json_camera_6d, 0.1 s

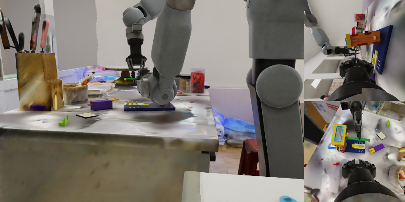R -65 -80 1246, 4 99 -11, -98 2 -18, 19. L -55 -87 1135, -26 -16 95, 1 99 16, 8. Camera 236, 0 -98 -18
{"right": {"position": [-0.065, -0.080, 1.246], "rotation": [0.172, -0.117, -0.978, -0.984, 0.025, -0.176], "gripper": 0.019}, "left": {"position": [-0.055, -0.087, 1.135], "rotation": [0.965, -0.048, 0.259, 0.005, 0.987, 0.163], "gripper": 0.008}}

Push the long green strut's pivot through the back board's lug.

{"right": {"position": [-0.064, -0.080, 1.246], "rotation": [0.173, -0.117, -0.978, -0.984, 0.024, -0.177], "gripper": 0.020}, "left": {"position": [-0.060, -0.076, 1.138], "rotation": [0.954, -0.191, 0.232, 0.153, 0.973, 0.171], "gripper": 0.000}}
